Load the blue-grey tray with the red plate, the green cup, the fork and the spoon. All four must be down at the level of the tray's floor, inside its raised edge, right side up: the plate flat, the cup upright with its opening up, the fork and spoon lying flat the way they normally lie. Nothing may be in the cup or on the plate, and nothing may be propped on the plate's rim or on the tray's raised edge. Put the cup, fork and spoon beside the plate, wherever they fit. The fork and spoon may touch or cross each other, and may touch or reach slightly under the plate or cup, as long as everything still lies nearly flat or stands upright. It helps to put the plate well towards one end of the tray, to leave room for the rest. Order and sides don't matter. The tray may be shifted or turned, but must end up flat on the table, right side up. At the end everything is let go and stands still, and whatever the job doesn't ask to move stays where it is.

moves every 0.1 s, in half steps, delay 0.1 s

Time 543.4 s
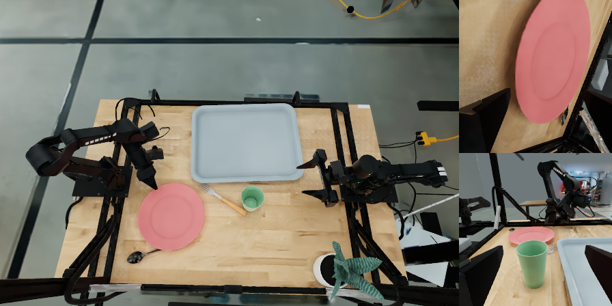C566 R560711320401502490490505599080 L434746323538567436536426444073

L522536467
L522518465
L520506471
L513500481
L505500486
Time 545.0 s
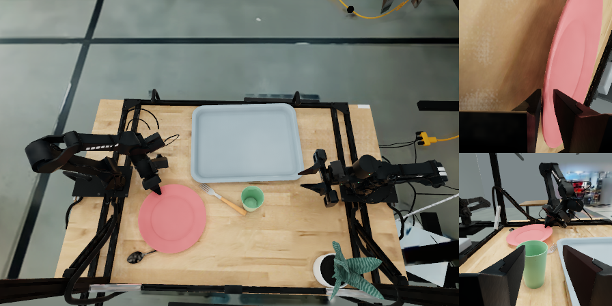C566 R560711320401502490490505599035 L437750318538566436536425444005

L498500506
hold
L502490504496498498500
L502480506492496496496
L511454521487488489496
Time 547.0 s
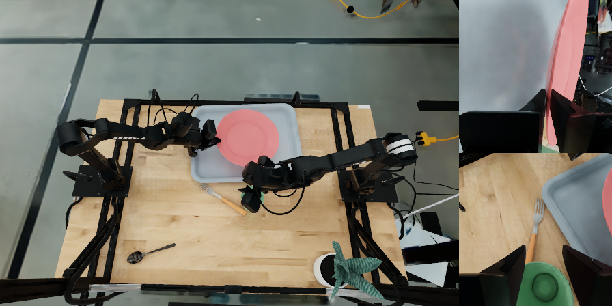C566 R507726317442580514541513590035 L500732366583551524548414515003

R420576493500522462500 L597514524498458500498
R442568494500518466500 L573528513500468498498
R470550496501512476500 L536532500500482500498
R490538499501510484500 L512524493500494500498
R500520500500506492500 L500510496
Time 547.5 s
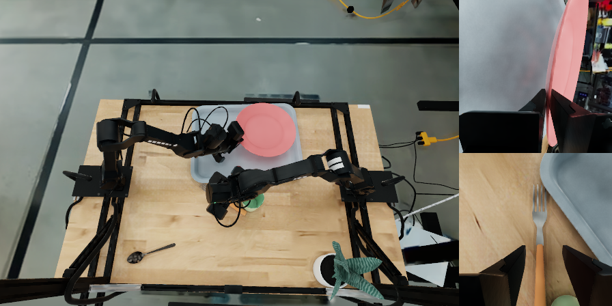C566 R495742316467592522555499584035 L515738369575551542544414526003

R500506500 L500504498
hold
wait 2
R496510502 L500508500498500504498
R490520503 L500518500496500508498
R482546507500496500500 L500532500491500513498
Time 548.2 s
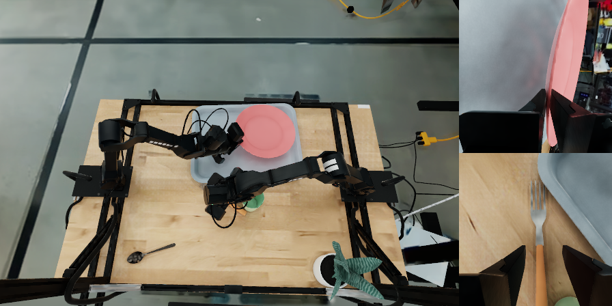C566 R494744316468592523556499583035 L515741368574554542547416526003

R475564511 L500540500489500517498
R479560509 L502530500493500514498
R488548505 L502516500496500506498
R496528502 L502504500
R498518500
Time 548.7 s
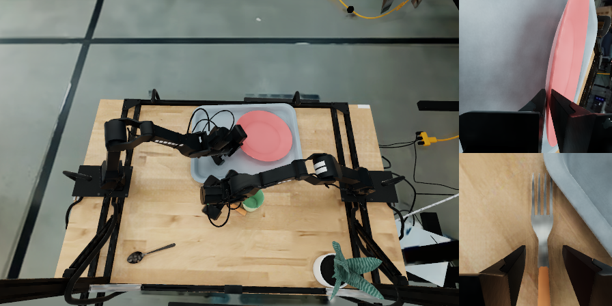C566 R490757318468592522554499584035 L515746368569561539553421531003

R500508500 L498504500
L498504500
hold
hold
hold
R500500500500498500465 L506504502500500502540
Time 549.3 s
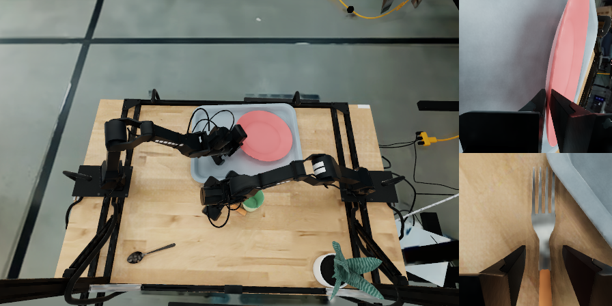C566 R490758318468592522554499584035 L515746368569561539553421531003

R500500500500498500465 L510506505500500502540
R500500500500500500478 L514502507500500500540
R500500500500500500489 L516496507500500498540
R500498502500500500490 L514498507500500500535
R500498500500500500490 L513498509500500500521
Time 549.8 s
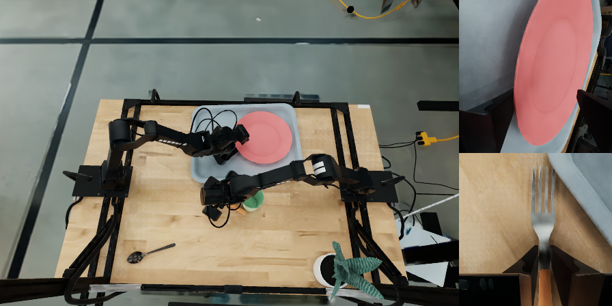C566 R490758318468592522553499584011 L518748370568563538554422531074

L512498507500500498506
L508498504
L498498498
L488496495
L473488484
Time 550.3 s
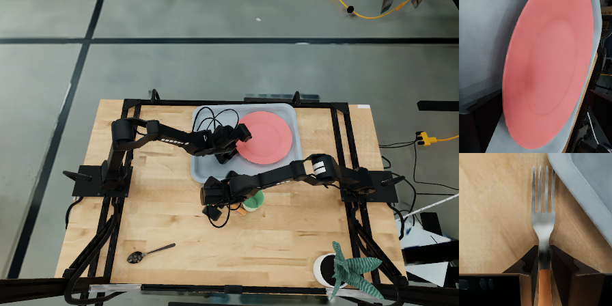C566 R490758318468592522554499584011 L518749370568563538554422532080

L459482477
L472442492502502502500
L493408510504508506500
L480392499509522513500
L453404475515534519500
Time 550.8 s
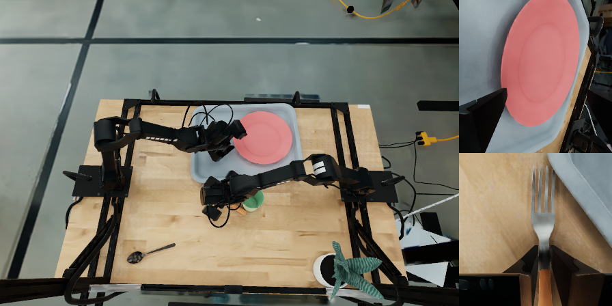C566 R490758318468592522553499584011 L512733369567565536559424526080

L421436443515540523500
L404460424515538521500
L395474413515536521500
L395476413515536521500
L395478413513536521500
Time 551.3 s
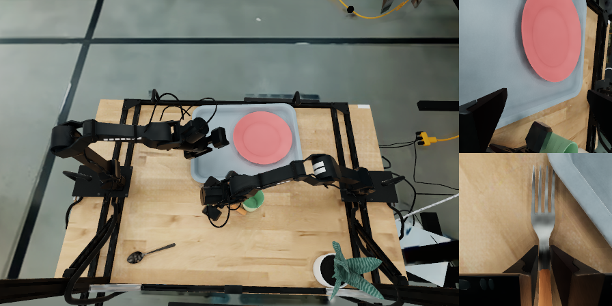C566 R490758318468592522554499584011 L489721350564574521576436494080

L395480415513536521500
L397482410513536521500
L399486408515536521500
R494492500500500502490 L406494400513536521500
R488480499500498506490 L410502394513536521500
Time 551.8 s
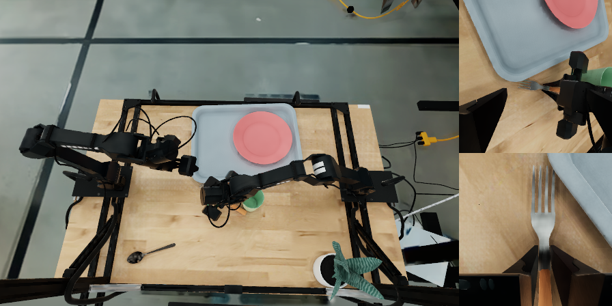C566 R490757318468592522554499584011 L463717327554583511580453462080

R470454500499496514490 L419510389513534519500
R456436501499496520490 L427514387513534519500
R433406512498494526490 L433520384513534519500
R422392523500490528490 L437524382513534519500
R460456564502482504490 L439528380511534519500
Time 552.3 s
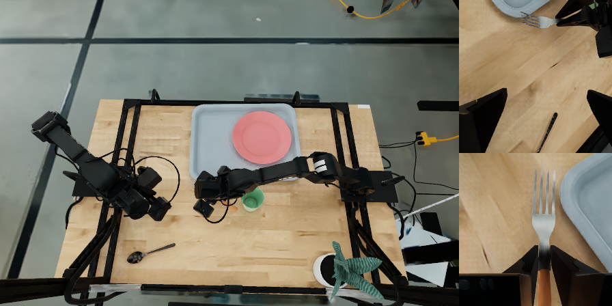C566 R477740320452586519549509587011 L445721298542591506570472434080

R500522598505476482490 L441530380511534521500
R541550617506478474490 L443540384513538521500
R561538616505480480490 L445550388515540523500
R573520611503482488490 L461560417513538521500
R576510607502482492490 L475568442513538521500
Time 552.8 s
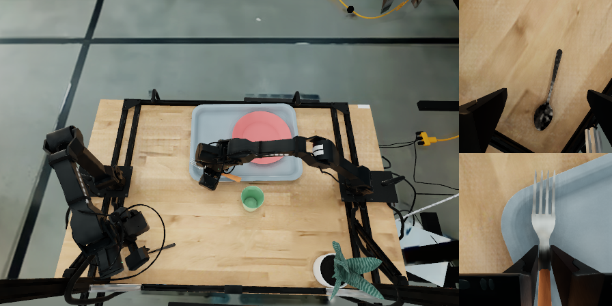C566 R487746347462592512533501595011 L431733271526596506548493413080

R566514566502482494490 L492554471509528515500
R552522527502484496490 L499538488505516510500
R525520487500490498490 L502518498502506504500
R505512478 L500506500
R497502486
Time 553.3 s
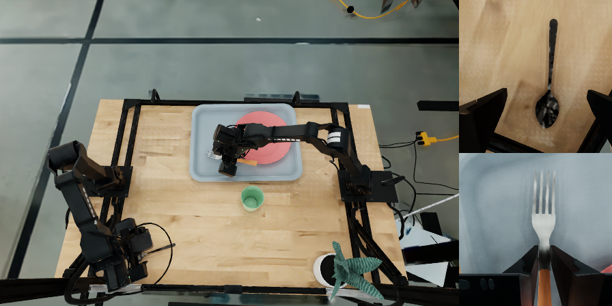C566 R498749354464593509523500597011 L430742268519598508536501407080

R500500496
hold
hold
hold
hold
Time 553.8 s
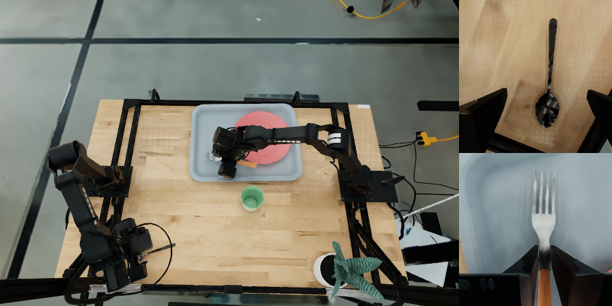C566 R498750353464593509523500597011 L430741268519598508536500407080

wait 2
R492504502 L500508498500500500460
R484510503 L504516498500502500460
R484524505 L508534496500504500467
R492538504 L510550497500504500487
R496534500 L508558496
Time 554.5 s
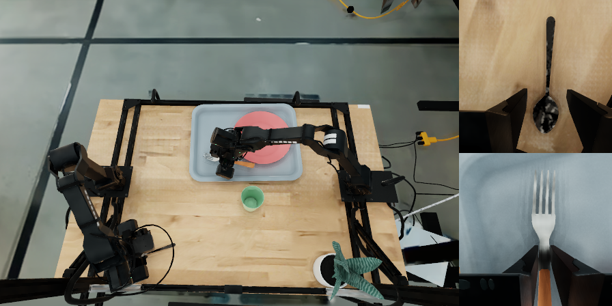C566 R495754354463593509523500597011 L432747267519598507534500406036

R498522500 L508556494500504500500
R500508500 L506544496
L504532498
L500520502
L500514500
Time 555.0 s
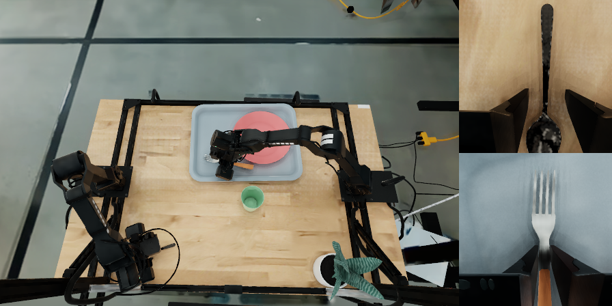C566 R495756354463592509523500597011 L433757266520598506533500405035

L500508500
hold
hold
hold
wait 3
R500500500500500500525 L500500500500500500465
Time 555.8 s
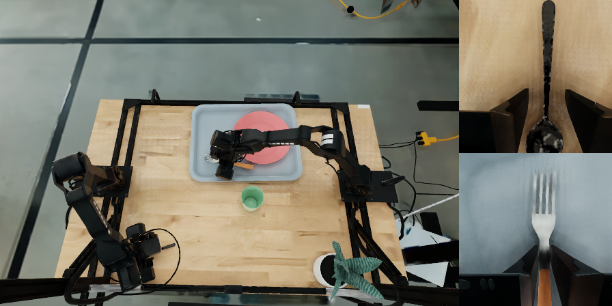C566 R495756354463592509523500597011 L433758266520598507533500405035

R500500500500500500525 L498498500500500500465
R500492500500500500520 L500500502500500500478
R500482500
R508466494
R515456489500498502500
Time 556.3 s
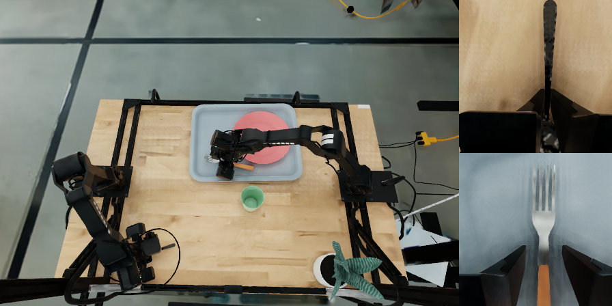C566 R496754353464593509523500597034 L433758266519598507532500405005

R536442472500492502500 L500488500500498500496
R557432459500490502500 L500478500
R574424444500488500500 L509460519500492500496
R582424437500486500500 L520448539500488500496
R588426435500484500500 L538454574500486500496
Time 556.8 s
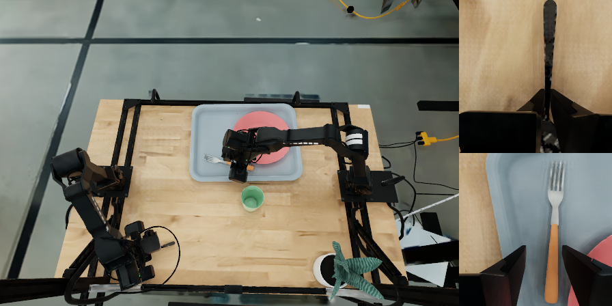C566 R510737342463593506515500599034 L435751270519598507537500407005

R588428435500484502500 L550468603500486500496
R586430435500484500500 L557484622500488498496
R586430435500484500500 L557492624500490498496
R574438442500486502500 L559496624502490500496
R563448454500490500500 L561496622502488500496
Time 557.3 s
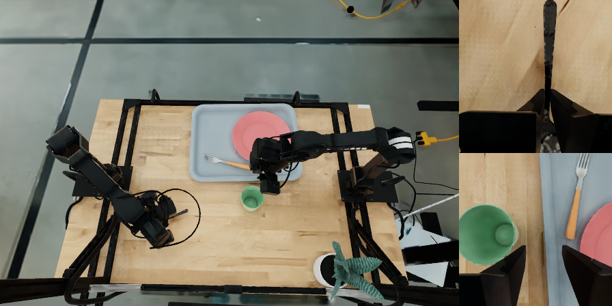C566 R531720326463593500500500600034 L448746299518598510547500412005

R542464469500494500500 L559498624500488500496
R527474482500496502500 L559498624500490500496
R510488493 L559496624500490500496
R502494498 L559496624500490498496
L561496624500490498496
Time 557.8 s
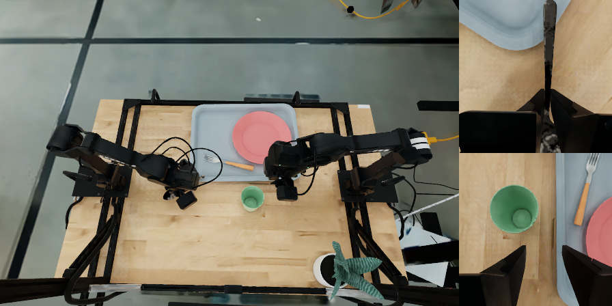C566 R537714322462593499497500600034 L463746330516598511556500417005

L561496624500490500496
L559496624500490500496
L561496624500490498496
L558494626502490500496
L561494624502490500496
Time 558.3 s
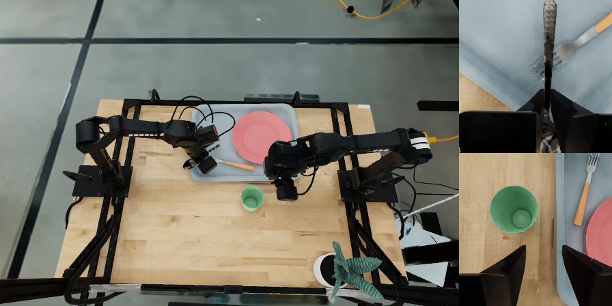C566 R537714322462593499497500600034 L478745361516598512563500422005

L559496622500490500496
L559498624500488498496
L550512607500486500496
L543524591500486500496
L525540548500490500496
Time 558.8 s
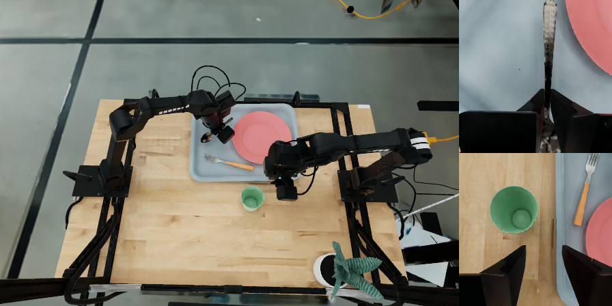C566 R537714322462593499497500600034 L491748388514598514571500429005

L507546516500494500496
L500536500
L500524500
L502514500
L500514500
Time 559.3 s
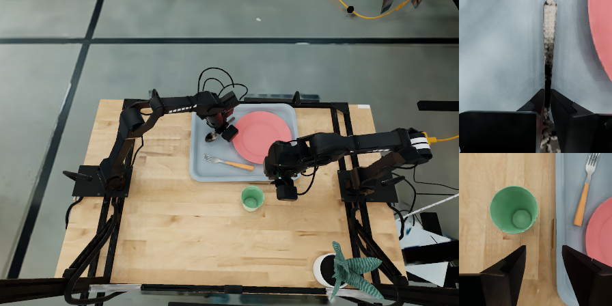C566 R537714322462593499497500600034 L492756390514598514573500431005

L500508500
hold
hold
hold
R494506498498494498500 L500500500500500500530
R484512497498488496500 L500500502500500500530
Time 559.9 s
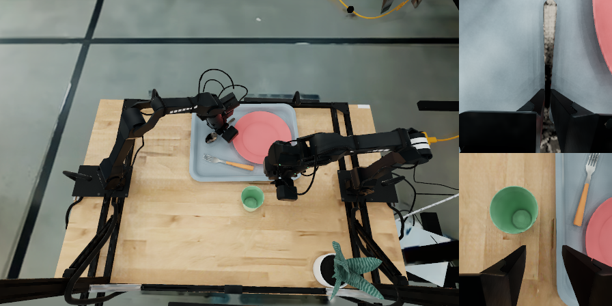C566 R537714322462593499497500600034 L492757390514598514573500431011

R462524494496474492500 L498492502500498500523
R448534493495464488500 L500482500500500500505
R440538490495458488500 L484466499500498500500
R442538490495458488500 L468452500500494500500
R458528491495470490500 L432438502500488500500
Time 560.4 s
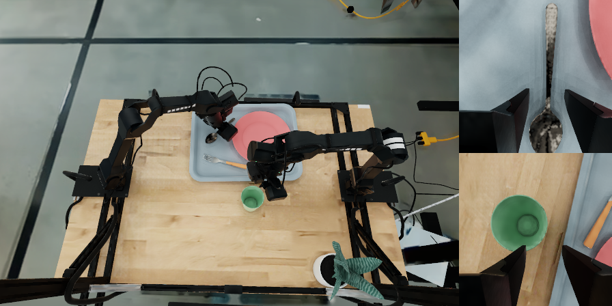C566 R525722320474595484468507595034 L490751390513598514574500433034

R472518494496480494500 L404428504500482500500
R488506499498492498500 L381430505500478500500
R496502500 L375432506500476500500
L385440505500478500500
L400448504500482500500
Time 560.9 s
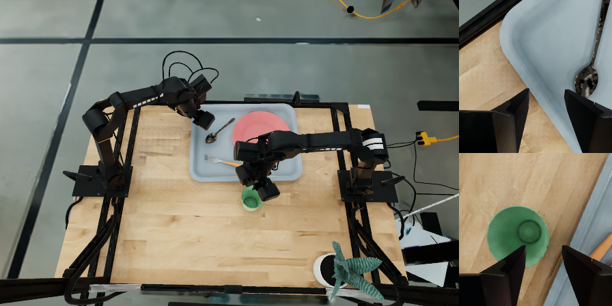C566 R522724319478595480460510591034 L462733392511598517585500447034

L432466500500488500500
L456478499500492500500
L482490499
L494496500
hold
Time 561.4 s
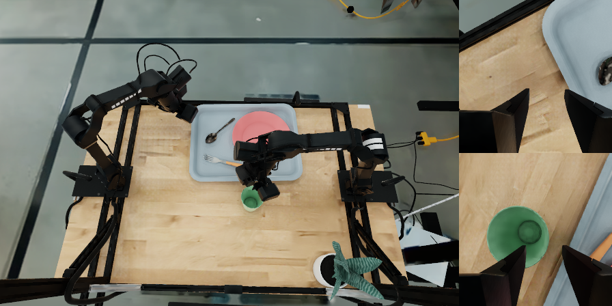C566 R522724319478595480460510591034 L452728392510598518589500454034

hold
R496510500
R494520498
R486540497
R484554495
R486552495
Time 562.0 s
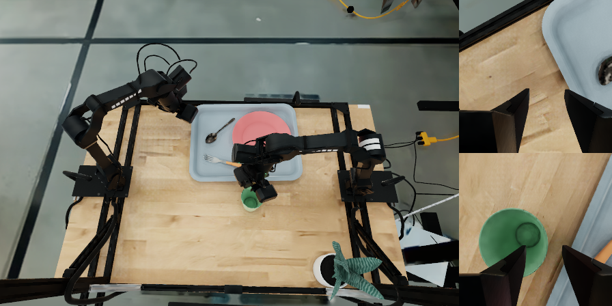C566 R520731319478595480460510591034 L452728392510598518588500453034

R492540496
R496526498
R498516500
R500506500
hold
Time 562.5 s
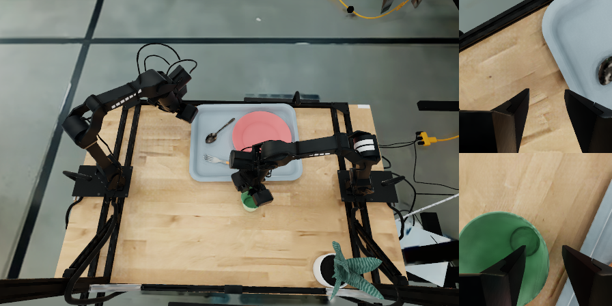C566 R519737318478595480460510591034 L452728392510598518588500453034

hold
hold
R500502500502500500465
R500500500500500500465
R500500500500500500478
hold
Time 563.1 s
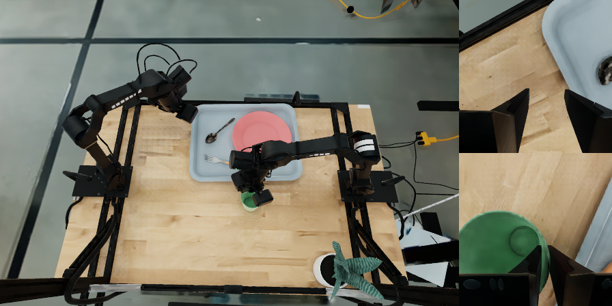C566 R519738318478596480460510591005 L452728392510598518588500453034

hold
hold
R500488502500506500496
R500476502500510500496
R495458516500526498496
R490442527500540498496
